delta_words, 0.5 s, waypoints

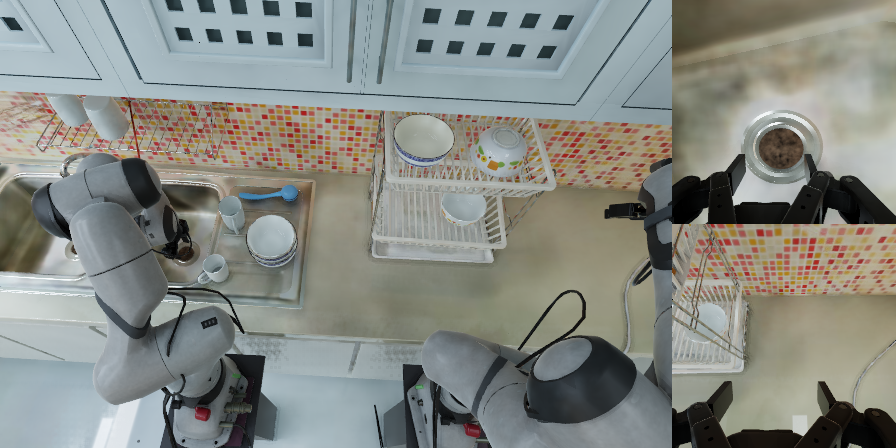R 675 715 470, 3 88 48, 100 0 -6, 88. L -533 1251 649, -1 100 -2, 23 2 97, 66. Camera 1109, 2 85 52, 100 -2 0

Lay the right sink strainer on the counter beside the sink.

R open 1 L right 2 down 36 away 4 tipaway 1 tipright 1 open 1
